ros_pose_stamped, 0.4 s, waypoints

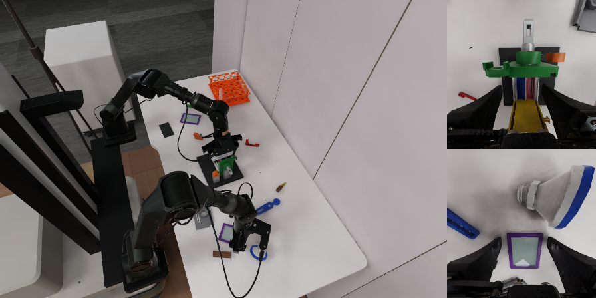R 323 -315 15, 1 0 -100, -62 -78 -1, 88. L 373 -5 79, 3 -13 -99, -100 -3 -2, 75. Camera 134 -627 959, 22 58 -78, 93 -36 0
right_pose: {position: {x: 0.3234, y: -0.3151, z: 0.0147}, orientation: {x: -0.944, y: 0.330, z: -0.005, w: 0.003}}
right_gripper: {position: 0.0880}
left_pose: {position: {x: 0.3725, y: -0.0054, z: 0.0792}, orientation: {x: 0.716, y: -0.695, z: 0.056, w: 0.038}}
left_gripper: {position: 0.0746}

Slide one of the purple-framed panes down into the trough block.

right_pose: {position: {x: 0.3223, y: -0.3150, z: 0.0126}, orientation: {x: -0.944, y: 0.330, z: -0.002, w: 0.002}}
right_gripper: {position: 0.0846}
left_pose: {position: {x: 0.3726, y: -0.0054, z: 0.0792}, orientation: {x: 0.716, y: -0.695, z: 0.057, w: 0.038}}
left_gripper: {position: 0.0748}
